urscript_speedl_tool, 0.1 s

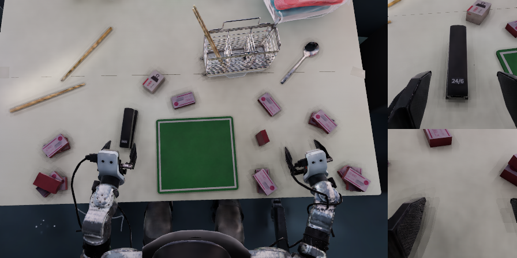R 326 837 124, -15 45 88, 96 -15 24, 82. L -191 782 120, 10 43 90, 99 -1 -11, 65. Camera 863, 1 98 21, 100 -1 0

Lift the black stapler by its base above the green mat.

speedl(in_tool([0.000, 0.000, 0.000, 0.00, 0.00, 0.00]), a=5) # right
rq_move(0) # right
speedl(in_tool([-0.043, -0.006, 0.072, 0.00, -0.01, 0.02]), a=5) # left
rq_move(53) # left
